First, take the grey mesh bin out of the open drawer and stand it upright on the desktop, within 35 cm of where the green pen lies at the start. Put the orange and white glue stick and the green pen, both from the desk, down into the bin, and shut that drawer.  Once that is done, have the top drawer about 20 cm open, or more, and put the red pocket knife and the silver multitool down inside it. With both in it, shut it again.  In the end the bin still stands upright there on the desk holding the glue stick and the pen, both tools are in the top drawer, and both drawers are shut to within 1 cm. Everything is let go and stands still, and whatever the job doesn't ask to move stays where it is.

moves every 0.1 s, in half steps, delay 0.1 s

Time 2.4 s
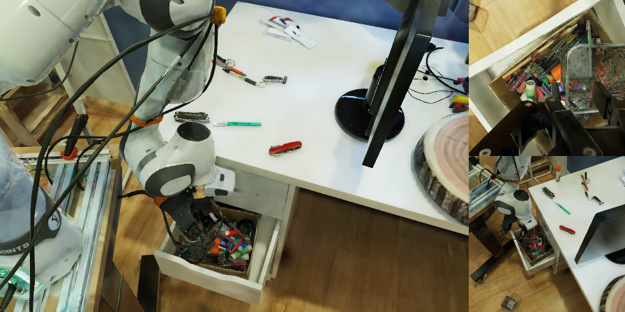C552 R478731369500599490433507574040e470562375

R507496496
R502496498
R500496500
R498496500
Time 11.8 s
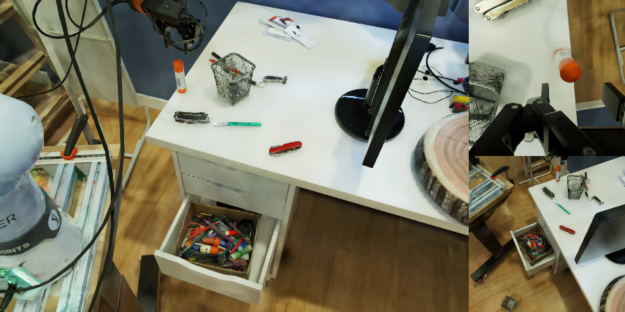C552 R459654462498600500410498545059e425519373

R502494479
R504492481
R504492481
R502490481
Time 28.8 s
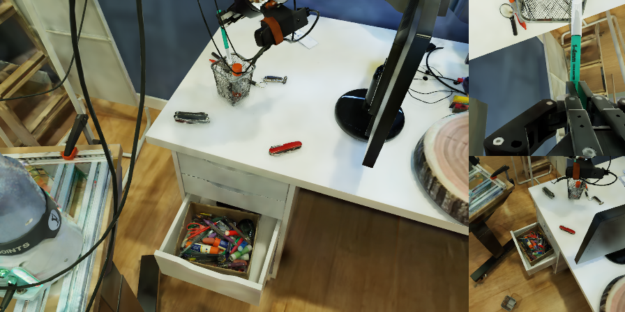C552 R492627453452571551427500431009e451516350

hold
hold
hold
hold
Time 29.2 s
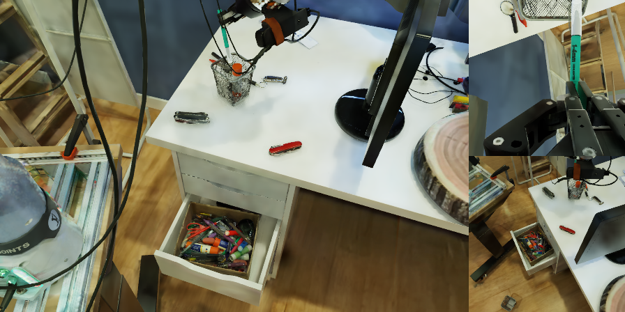C552 R493627454452571552427500431009e452516351

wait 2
R502530502
R502560502
R503602504
R505632505
R505644505
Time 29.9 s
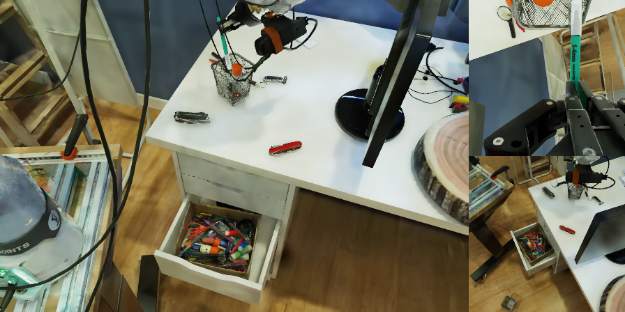C552 R492637453451570551428500431009e456520353

R508642507
R510612508
R510584510
R510548510
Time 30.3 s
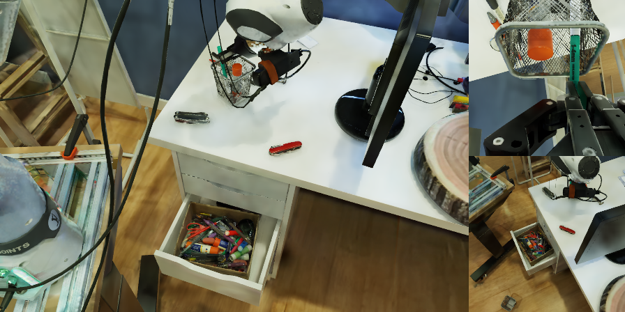C552 R491656453450570551428499431009e463528357

R508522507
R507508505499502496519
R505502503499502496519
R504504501499502496519
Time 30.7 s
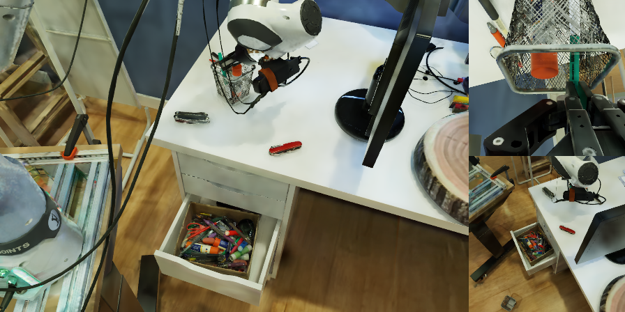C552 R492658454450569551428499431018e465531358

R504504499499502496510
R504506499
R504506497
R502506498
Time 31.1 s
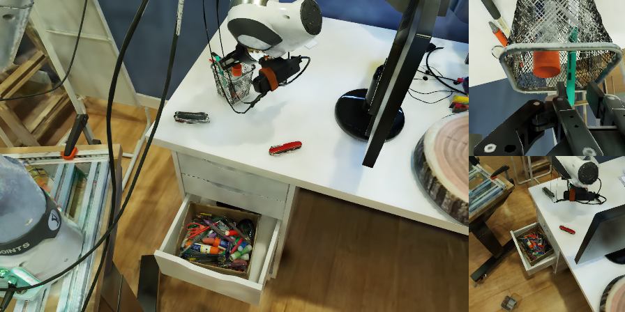C552 R492658454450570552427499431028e465531358

R500504498
R497504496
R497504496
R497502495
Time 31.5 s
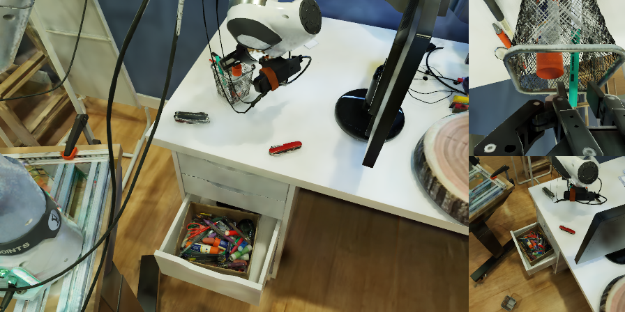C552 R493659454451570552427500432028e465531358

R497502496
hold
hold
hold
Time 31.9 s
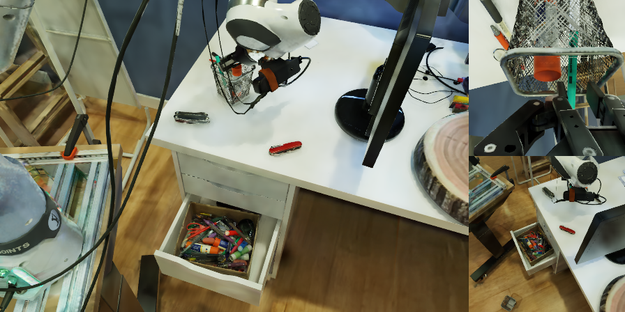C552 R492659454451570552427500432028e464530357

hold
R503470487498498500500
R507444474496496501500
R514432438494514511500
R518426400492530522500
R516458352488550531500
R511490320487562533500
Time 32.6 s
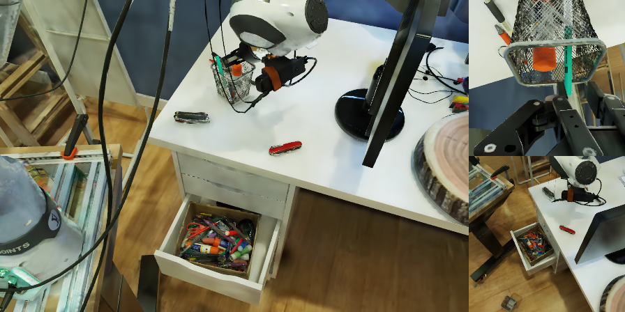C552 R497652446454568557420495441028e463526352

R498516306483566538500
R490528304482568541500
R487534313482568541500
R489536320484570540500
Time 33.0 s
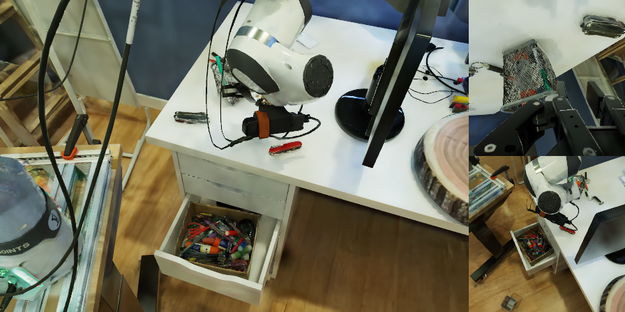C552 R499659416463565566407475472028e462520341

R495546327483570538500
R499556331481570539500
R503570338481572539495
R507584345481572539495
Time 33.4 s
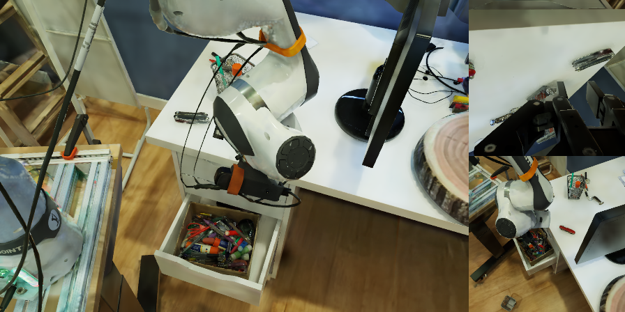C552 R498668389476565572410457509027e464520333

R507602358484572540494
R509618365486570542500
R511632375486570542494
R514644381486570542500
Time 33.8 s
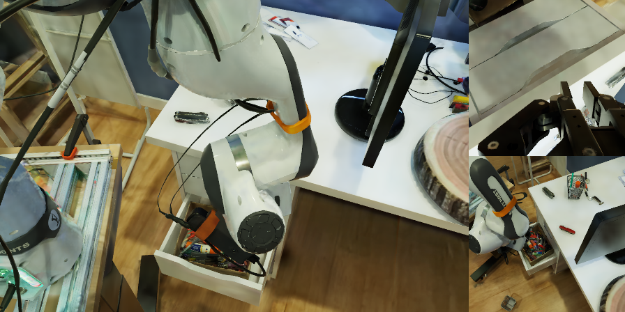C552 R498683366490569572429444543019e472526326

R521652387488572541493
R527660392488572539500
R529666392488572539492
R526670390488572539500
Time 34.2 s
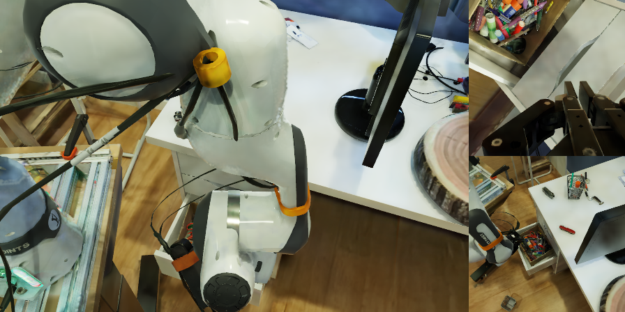C552 R497704349502573568462438568012e482541319

R526672390488570539493
R526674390489570537500
R529682406490562533494
R530690420490556529500
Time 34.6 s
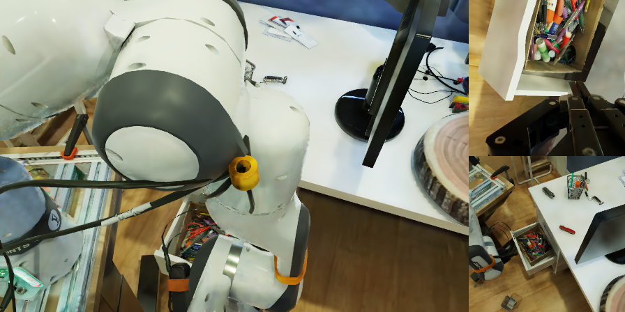C552 R498726333511579561499439579004e489560313

R531692455492542522500
R533690481495532517500
R530656506500516510500
R526622519503506504500
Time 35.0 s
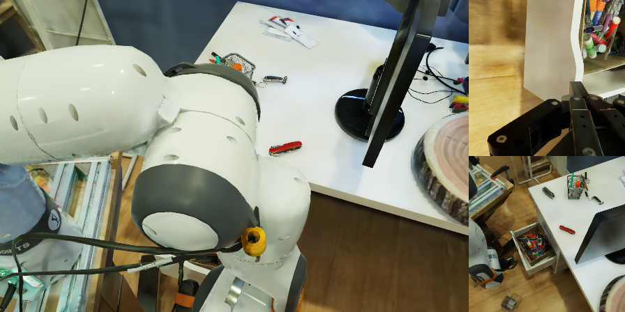C552 R500750329514581557519442579001e492580310

R524580515
R524546505
R522524497
R519514494
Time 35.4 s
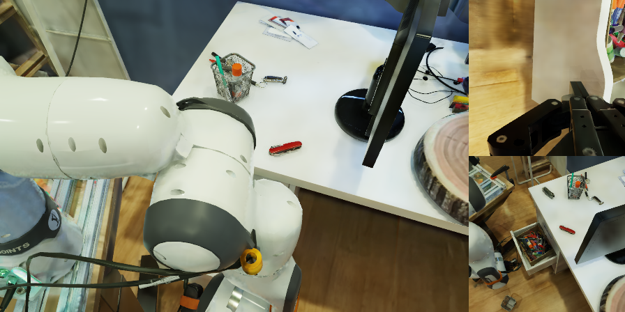C552 R501758331514581558518441578001e492591310

R515510495
R511510496
R507510496
R502508498
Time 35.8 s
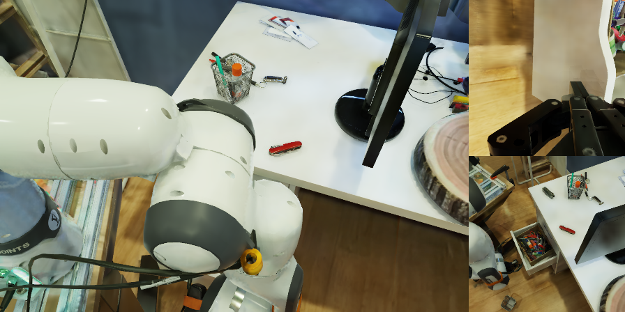C552 R503759331515581557520441578001e492592311

R498506498
R496504499
hold
hold
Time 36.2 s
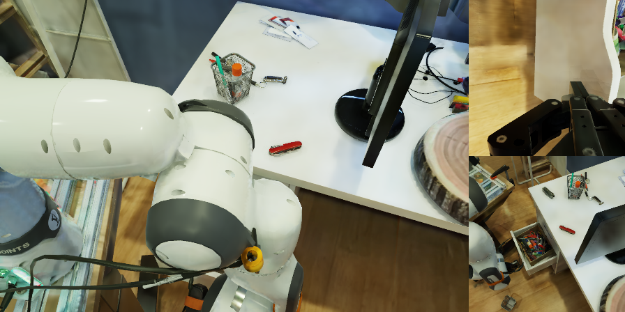C552 R503760331514581557520441579001e492593311

hold
hold
hold
hold
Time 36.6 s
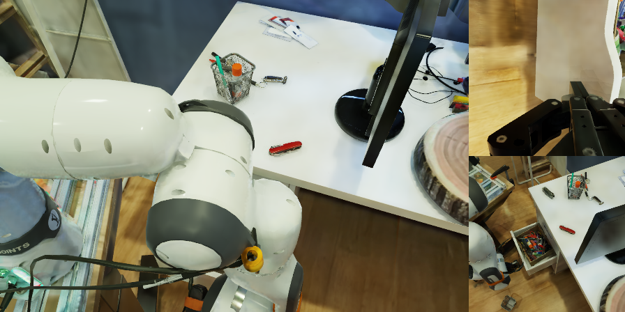C552 R503760331514581557519442579001e492593312

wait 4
R506498509498502500500
R510500518498504500500
R514500530
R518500535496504501500
R520500547496504501500
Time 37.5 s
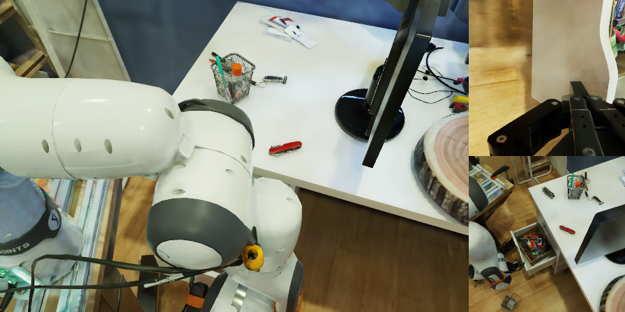C552 R504760334514581557520441578001e492593313

R524500556498504502500
R531500581504504499500
R542500614512504498500
R550500643515504495500
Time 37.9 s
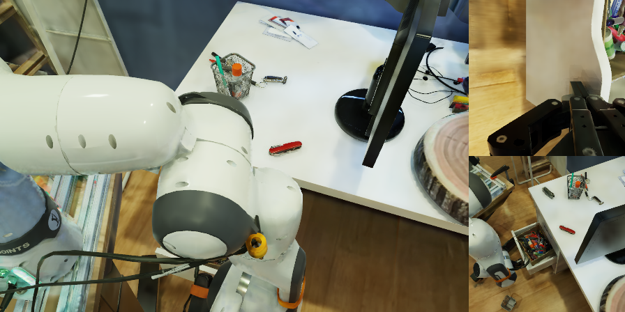C552 R506760340513581557521441578001e492593316

R558500660519504494500
R559500667521504494500
R559500665521504494500
R558502660521504492500
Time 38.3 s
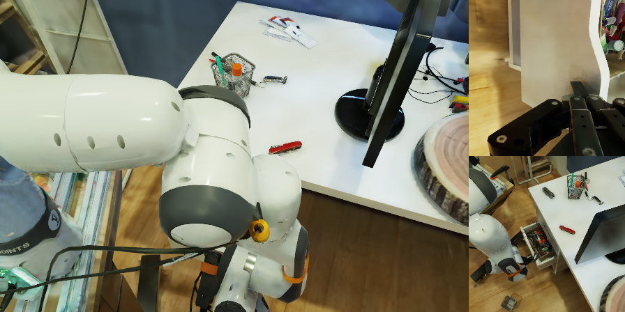C552 R512760360514576564520435573001e492596322

R557504654519504492500
R550508633515506495500e486540558
R545510617513506495500
R535510589509506496500
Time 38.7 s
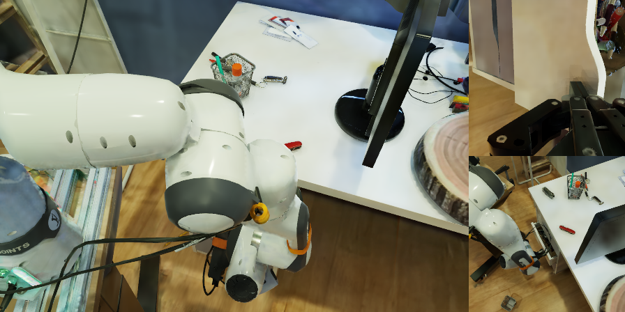C552 R519759379516570569519429568001e490600328

R528510568505504497500
R520510549504506497500
R518510539502506498500
R515510534502506498500e490516531
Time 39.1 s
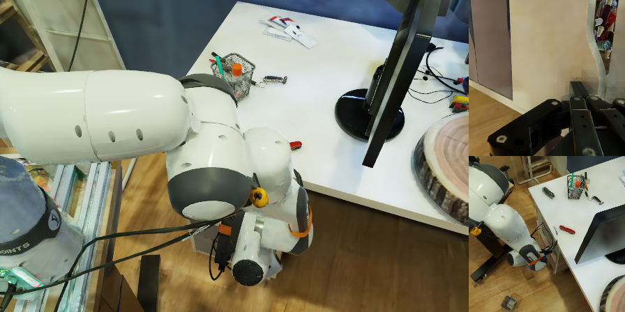C552 R522759388516568571518427566001e489602334

R516510536e489514535
R513506532502502498500
R511502532503496495500
R511500532505498495500
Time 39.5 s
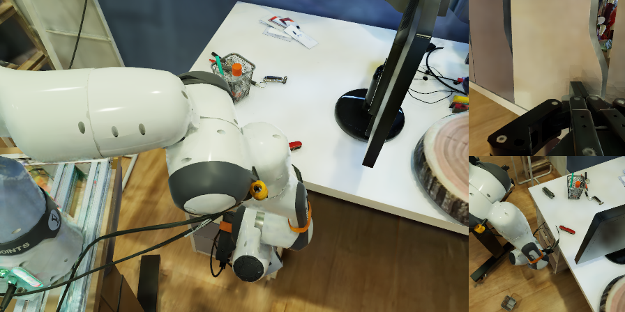C552 R522760389516569570518428567001e489602336

R511498532505498495500
R502490508507498494500
R492480483509496492500
R463450459517492492515
